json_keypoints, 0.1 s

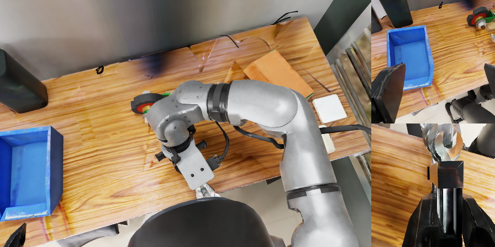R 193 -20 60, -34 -11 -93, -27 96 -2, 20. L 156 284 236, 75 -31 -58, -34 -94 6, 80. Camera 87 15 698, 30 -8 -95, -27 -96 0
{"right": {"points": [234.2, -6.7, 171.9, 198.6, -39.6, 60.3, 187.7, -1.2, 59.6]}, "left": {"points": [65.5, 321.3, 305.7, 138.6, 237.2, 238.8, 172.7, 330.8, 232.9]}}

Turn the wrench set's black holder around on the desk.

{"right": {"points": [235.1, -3.6, 170.2, 197.0, -25.3, 58.0, 191.6, -6.1, 57.9]}, "left": {"points": [65.5, 321.2, 305.8, 138.6, 237.2, 238.8, 172.8, 330.8, 233.0]}}
